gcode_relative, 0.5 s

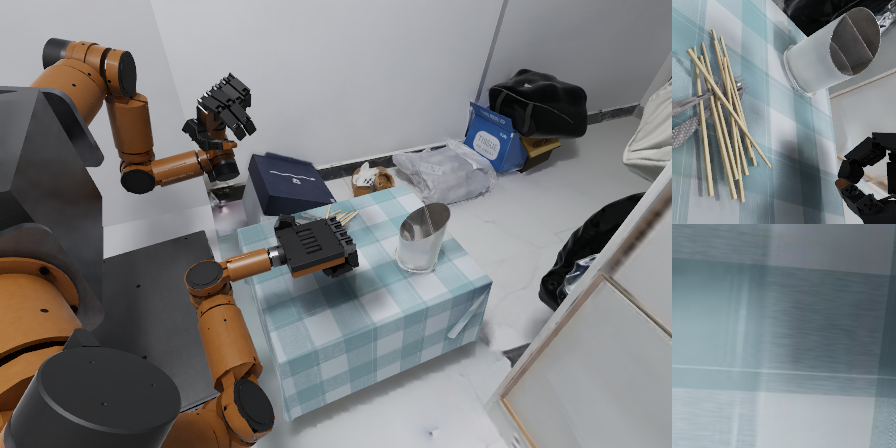R 459 -123 85, 13 13 -98, -79 61 -3, 25, tips -95 -80 143, -86 -100 144, -63 -119 143, -37 -90 43, -19 -109 35. L 340 167 306, 29 -82 -50, 58 -27 77, 31, tips -96 79 144, -91 108 146, -67 125 146, -37 91 43, -19 109 35. Camera 223 -673 794, 30 65 -70, 91 -42 0

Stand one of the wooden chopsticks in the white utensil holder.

T1 G91 G1 X6.7 Y26.8 Z-9.1 A-0.8 B3.6 C1.7 S23.6
T2 G91 G1 X0.0 Y0.0 Z0.0 A0.0 B0.0 C0.0 S30.0
